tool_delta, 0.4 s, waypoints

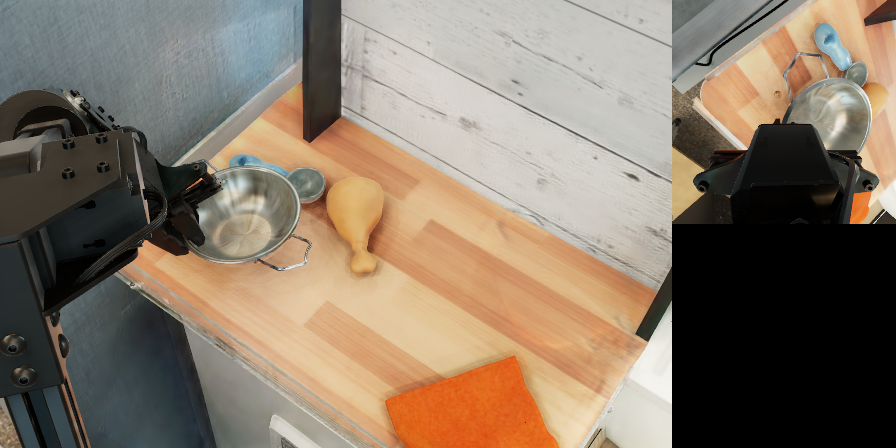R -118 565 420, 39 91 14, 86 -42 29, 6. Camera 614, 0 80 60, 100 0 0

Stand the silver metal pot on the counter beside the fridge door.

R500491515499499499494
